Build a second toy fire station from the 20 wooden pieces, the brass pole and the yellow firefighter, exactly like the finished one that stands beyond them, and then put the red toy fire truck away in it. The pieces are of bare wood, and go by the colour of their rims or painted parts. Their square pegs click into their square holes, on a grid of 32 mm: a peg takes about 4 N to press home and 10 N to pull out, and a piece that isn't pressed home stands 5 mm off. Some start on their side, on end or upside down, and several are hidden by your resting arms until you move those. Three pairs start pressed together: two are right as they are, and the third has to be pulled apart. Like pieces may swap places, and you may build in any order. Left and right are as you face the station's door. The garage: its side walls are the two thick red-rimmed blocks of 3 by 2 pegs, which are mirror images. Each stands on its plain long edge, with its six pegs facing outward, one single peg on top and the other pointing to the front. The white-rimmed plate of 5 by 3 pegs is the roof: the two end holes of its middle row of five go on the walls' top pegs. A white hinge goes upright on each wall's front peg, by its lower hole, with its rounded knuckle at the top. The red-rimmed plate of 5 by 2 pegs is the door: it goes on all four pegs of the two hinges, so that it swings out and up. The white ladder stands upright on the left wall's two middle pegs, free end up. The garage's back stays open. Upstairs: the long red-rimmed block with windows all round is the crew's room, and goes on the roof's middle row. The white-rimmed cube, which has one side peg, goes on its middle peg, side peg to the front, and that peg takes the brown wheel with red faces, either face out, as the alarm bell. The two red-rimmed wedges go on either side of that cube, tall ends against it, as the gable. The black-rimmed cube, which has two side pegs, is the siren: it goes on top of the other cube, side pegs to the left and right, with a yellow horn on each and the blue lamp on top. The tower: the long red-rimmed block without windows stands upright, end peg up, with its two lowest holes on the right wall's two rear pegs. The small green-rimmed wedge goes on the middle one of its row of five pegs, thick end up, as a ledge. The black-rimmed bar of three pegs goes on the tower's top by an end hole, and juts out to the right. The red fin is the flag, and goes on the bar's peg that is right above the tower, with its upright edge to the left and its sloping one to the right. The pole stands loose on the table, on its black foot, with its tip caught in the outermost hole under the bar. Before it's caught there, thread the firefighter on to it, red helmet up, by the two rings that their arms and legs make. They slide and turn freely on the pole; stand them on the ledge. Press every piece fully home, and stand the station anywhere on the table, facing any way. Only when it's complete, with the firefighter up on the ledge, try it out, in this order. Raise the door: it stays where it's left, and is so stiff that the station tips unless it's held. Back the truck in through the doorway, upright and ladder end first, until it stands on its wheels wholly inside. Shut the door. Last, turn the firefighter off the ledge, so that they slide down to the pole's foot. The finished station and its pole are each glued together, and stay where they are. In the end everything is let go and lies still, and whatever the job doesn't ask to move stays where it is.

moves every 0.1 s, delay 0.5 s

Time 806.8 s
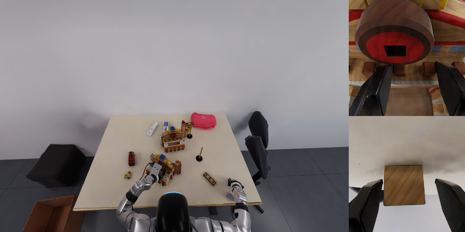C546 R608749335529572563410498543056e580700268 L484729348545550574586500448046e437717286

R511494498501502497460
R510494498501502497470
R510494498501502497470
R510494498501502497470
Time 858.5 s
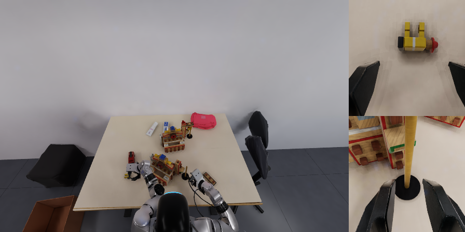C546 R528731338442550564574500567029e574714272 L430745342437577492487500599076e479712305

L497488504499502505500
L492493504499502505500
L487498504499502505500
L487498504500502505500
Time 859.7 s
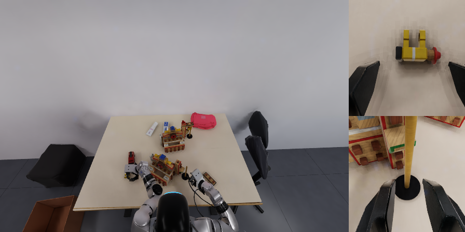C546 R528731338442550564574500567029e574714272 L426749342436577492487499599076e476713306

L493494504499502505500
L494494504499502505500
L496494503498502504500
L497494503498503504500
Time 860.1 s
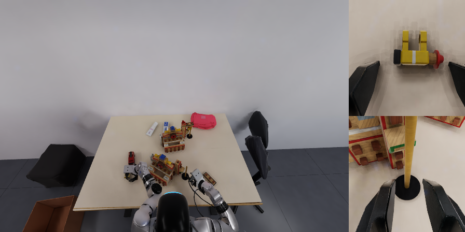C546 R528730338442550564574500567029e574714272 L424751341437577493487499599076e476712306

L497494502498503503500
L497494502498503503500
L497494502498503503500
L497494502498502504500
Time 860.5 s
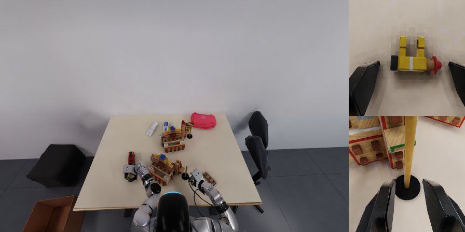C546 R528730338442550564574500567029e574714272 L423751342436577493486498599076e475712306

L497493502498502504500
L497494502498502504500
L497494502498502504500
L497494502498502504500
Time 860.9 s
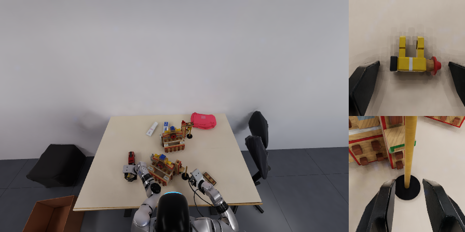C546 R528730338442550564574500567029e574714272 L423751342436577493487498599076e475712306

L498494502498502503500
L498494502498503503500
L497493503498503503500
L496492503498502503500
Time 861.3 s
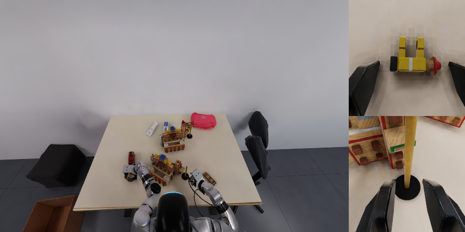C546 R528730338442550564574500567029e574714272 L423751342436577493487498599076e475712306

L496492503498502504500
L497492503498502504500
L498492503499502504460
L498492503499502504460
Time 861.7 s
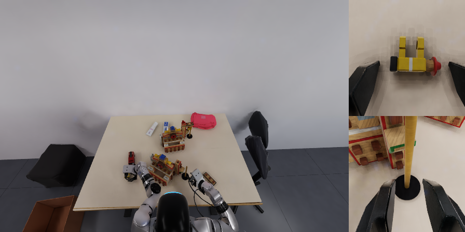C546 R528730338442550564574500567029e574714272 L423751342436577493487498599076e474712306

L497491504499502503460
L498491504499502503460
L497491504499502503460
L498491504499502504460
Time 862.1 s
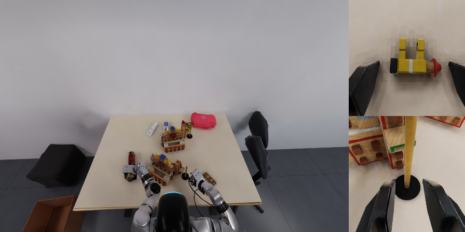C546 R528730338442550564574500567029e574714272 L422751342436577493487498599076e474712306

L498488504499503504490
L498485504499502504490
L498480504499502504490
L497476505499502504490
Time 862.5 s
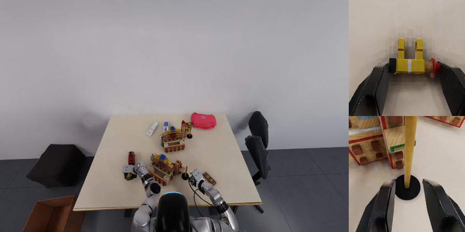C546 R528730338442550564574500567029e574714272 L422751342436577492486499599050e474712306

L497472504499502504490
L497470504499502505490
L497475504499502505490
L497482504499502505490
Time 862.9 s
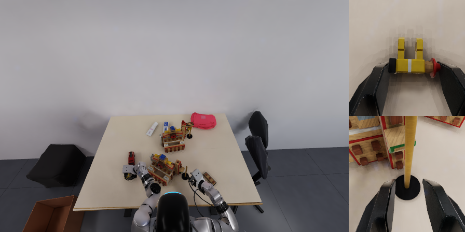C546 R528730338442550564574500567029e574714272 L423751342436577493487499599050e474712306

L497486504499502505490
L497486504499502505490
L497486504499502505490
L497486504499502505490
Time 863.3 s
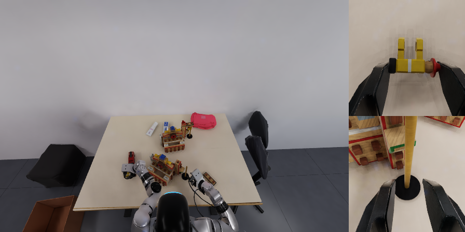C546 R528730338442550564574500567029e574714272 L423745342437577493487499599050e475710307

L497486505499502505490
L497486505499502505490
L497487505499502505490
L497487504499502505490
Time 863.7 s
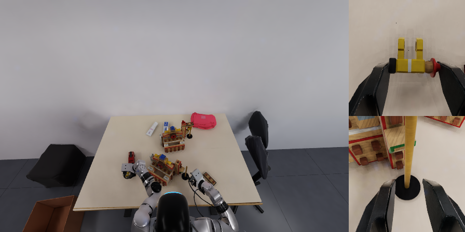C546 R528730338442550564574500567029e574714272 L423745342437577493487499599050e475710308

L496487504499501505490
L496487504500501506490
L496486504500501506490
R507495499503497499500 L486475503500503507490
R513491499506494497500 L476466502499504507490
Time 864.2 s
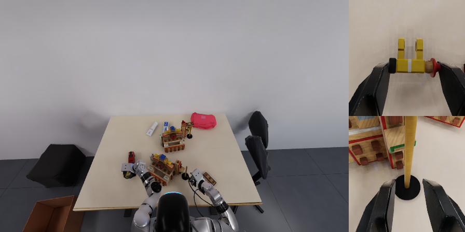C546 R528730338442550564574500567029e574714272 L423745342437578493488499599050e475710308

R518488501509494496500 L470460502499505508490
R516485502511493496500 L467459503498508510490
R514485500511492496500 L467461505498511512490
R512485500512491495500 L465460505498512514490
R510484499514489494500 L466461507498516516490
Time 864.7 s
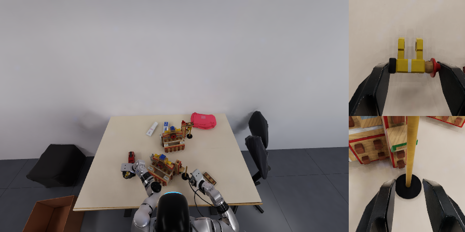C546 R529730337440550563573500569029e574713271 L421743341437577493488499599050e474709308

R509484498516487493500 L468464509497519517490
R506484496517486492500 L473467512497521517490
R504485496518486491500 L477469514497522517490
R500486495517486491500 L486474516498523515490
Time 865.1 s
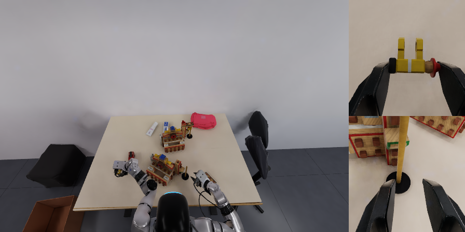C546 R534726336436546562565489575029e577709267 L410733342431573499495498600050e468707310

R499488494517486492500 L491477517498523514490
R497489493516486492500 L497479519500524512490
R496490493516487492500 L501481520500524510490
R495491493516487492500 L507482520501524509490
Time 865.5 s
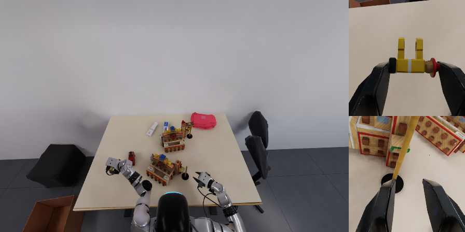C546 R536722335430540559554474580029e578707264 L400725344424563512513498599050e461707309

R494491493517486493500 L510484520501524508490
R493492493517486493500 L514486520501524506490
R492493493516486492500 L516486519502524505490
R490495492515486492500 L519486518503524504490
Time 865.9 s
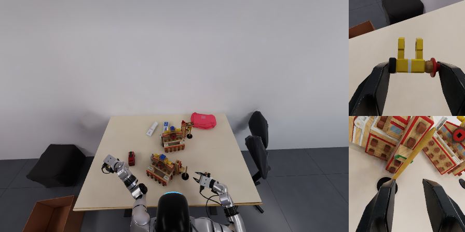C546 R535718332423535553534452581029e578707263 L395720349423553535542502591050e454711305

R489495492515486493500 L522487517503524503490
R487497492515486493500 L525486515503524503490
R485498492515486493500 L527487514503523502490
R482500492514485492500 L528486512504523502490
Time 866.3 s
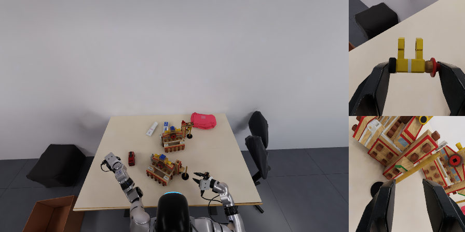C546 R533714330418532547515433573029e577709264 L397717355433547558566501575050e448712301

R479502492514485492500 L530487511504523501490
R473506493514486492500 L531486508504523501490
R469508494514486493500 L533487507504522501490
R464511496513487494500 L533488504503521501490
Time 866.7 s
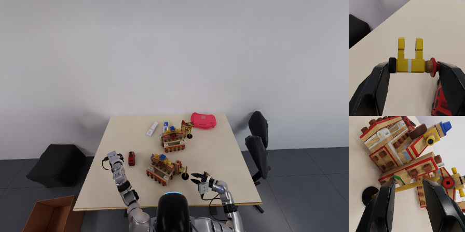C546 R529712327413532538497420560029e576710267 L405713361453543577585497553050e443712298

R461515497512488494500 L532489502503521501490
R470513498508492495500 L522492500502515502490
R474513498506494496500 L525494498502515501490
R475512500504495497500 L530493496502518501490
